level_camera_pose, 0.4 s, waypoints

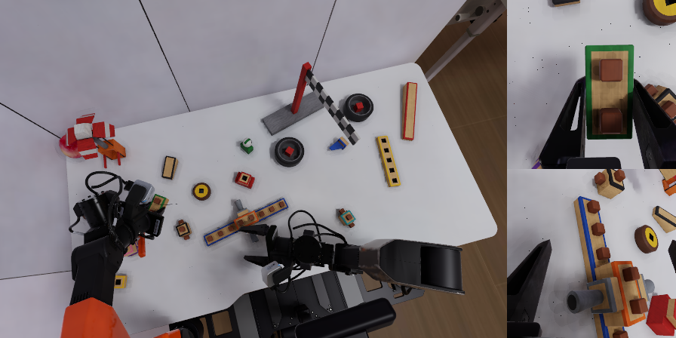R -23 744 13, -94 32 12, -13 -65 75, 89. L -256 730 106, 17 85 49, 94 1 -34, 31. Camera 823, 0 96 28, 100 0 0
R494686253406532512487435575089 L436682276517585549594501466031

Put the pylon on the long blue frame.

R494686253406532512487435575090 L460682265537586536567502426000
